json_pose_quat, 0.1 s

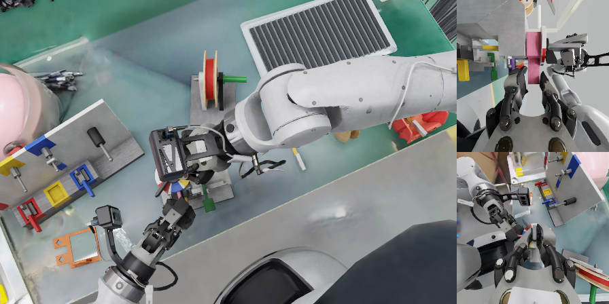R 393 -4 251, 29 76 -58, 93 -36 -1, 7. L 339 17 192, 29 -96 -1, 1 -1 100, 23. Camera 224 2 891, 20 -16 -97, -62 -78 0
{"right": {"position": [0.393, -0.004, 0.251], "rotation": [0.263, -0.735, -0.499, -0.376], "gripper": 0.007}, "left": {"position": [0.339, 0.017, 0.192], "rotation": [0.696, 0.703, 0.104, 0.100], "gripper": 0.023}}

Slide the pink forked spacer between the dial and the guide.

{"right": {"rotation": [0.264, -0.735, -0.499, -0.376], "gripper": 0.027}, "left": {"position": [0.339, 0.017, 0.191], "rotation": [0.696, 0.703, 0.104, 0.099], "gripper": 0.042}}
